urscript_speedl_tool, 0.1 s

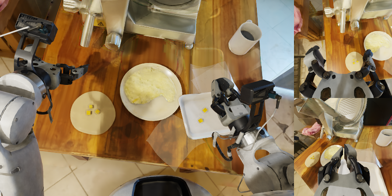R 235 502 245, -36 12 92, 92 18 34, 2. L -161 513 293, 17 60 78, 97 2 -23, 120. Camera 698, 10 93 36, 99 -11 0

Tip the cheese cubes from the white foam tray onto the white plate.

speedl(in_tool([0.000, 0.000, 0.000, 0.00, 0.00, 0.00]), a=5) # right
rq_move(218) # right
speedl(in_tool([0.000, 0.000, 0.000, 0.00, 0.00, 0.00]), a=5) # left
rq_move(0) # left
